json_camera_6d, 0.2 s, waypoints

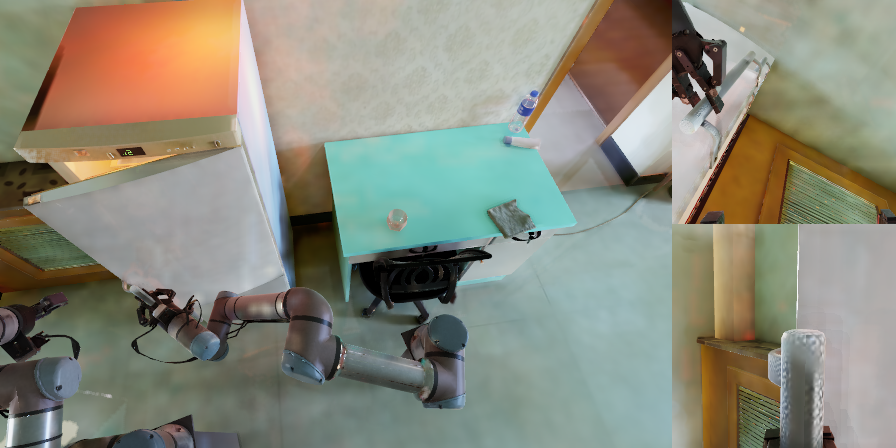R -627 232 1191, -82 -42 38, 56 -72 41, 24. L -724 222 917, -20 8 98, -79 57 -21, 87. Camera 1331, 0 -50 -86
{"right": {"position": [-0.627, 0.232, 1.191], "rotation": [-0.103, -0.551, -0.828, 0.560, -0.720, 0.410], "gripper": 0.024}, "left": {"position": [-0.724, 0.222, 0.917], "rotation": [0.576, 0.816, 0.051, -0.794, 0.573, -0.205], "gripper": 0.087}}

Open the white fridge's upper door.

{"right": {"position": [-0.615, 0.248, 1.178], "rotation": [-0.106, -0.556, -0.824, 0.539, -0.729, 0.422], "gripper": 0.000}, "left": {"position": [-0.731, 0.225, 0.916], "rotation": [0.619, 0.783, 0.062, -0.758, 0.617, -0.212], "gripper": 0.087}}
